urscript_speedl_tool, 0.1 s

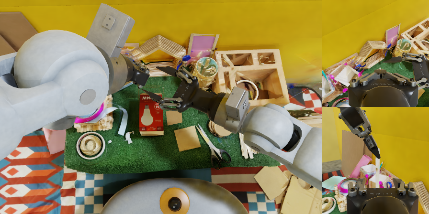R -21 560 216, -83 29 47, 49 0 87, 69. L -40 503 224, 24 88 42, 87 0 -50, 1. Camera 776, 0 97 25, 100 0 0

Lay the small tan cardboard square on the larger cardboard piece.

speedl(in_tool([-0.159, -0.054, -0.096, 0.63, -0.73, -0.41]), a=5) # right
rq_move(71) # right
speedl(in_tool([-0.033, -0.192, -0.046, 0.15, -0.02, -0.16]), a=5) # left
rq_move(255) # left
